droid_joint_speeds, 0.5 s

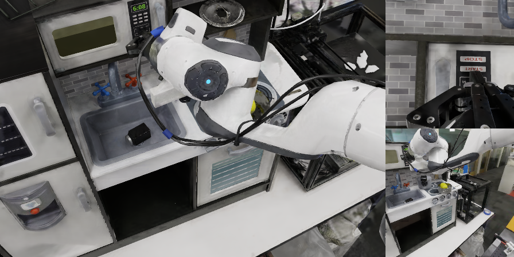R joints 30 15 -9 -91 -57 160 64, 771 299 782, 91 3 -41, -4 100 -1, 0. Camera 58 501 1399, 55 -25 -80, -41 -91 0

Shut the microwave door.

[0.04, -0.17, 0.00, -0.21, -0.17, -0.01, 0.17, 1.00]
